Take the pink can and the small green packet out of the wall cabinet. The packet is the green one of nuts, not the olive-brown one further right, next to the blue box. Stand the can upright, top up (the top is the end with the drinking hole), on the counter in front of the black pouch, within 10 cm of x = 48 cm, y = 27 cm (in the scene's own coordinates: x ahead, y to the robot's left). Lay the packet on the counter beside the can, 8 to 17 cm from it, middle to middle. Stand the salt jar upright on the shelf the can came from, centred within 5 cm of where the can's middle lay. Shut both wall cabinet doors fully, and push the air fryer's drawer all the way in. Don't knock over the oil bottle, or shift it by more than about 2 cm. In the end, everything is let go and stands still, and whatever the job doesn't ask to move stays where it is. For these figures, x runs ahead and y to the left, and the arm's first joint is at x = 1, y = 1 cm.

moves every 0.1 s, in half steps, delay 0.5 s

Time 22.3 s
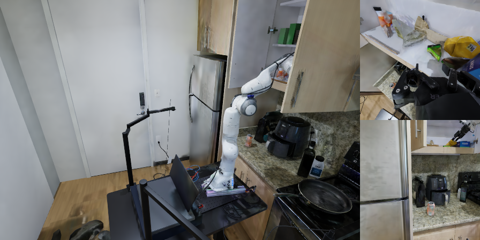C524 R746573593557561555572496431078e610602545

R550496521506502495500
R548496519505502494500
R548496519505502494500
R543496520505500494500
R537496521506498495500
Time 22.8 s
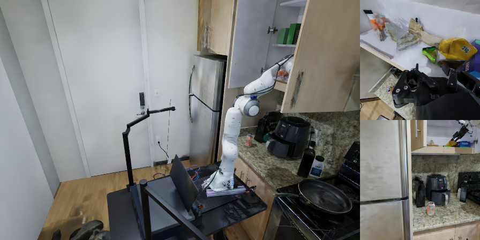C524 R752572592561559553568496427078e614603545

R531496519505498496500
R528496519505498496500
R528496519505498496500
R525496520504496495500
R525498517
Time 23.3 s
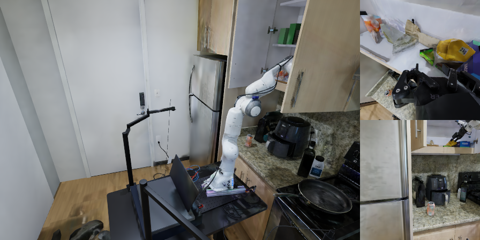C524 R755573592563558551565495425078e617604545

R518500509
R510498503
R504498498
R498496496
R495498496
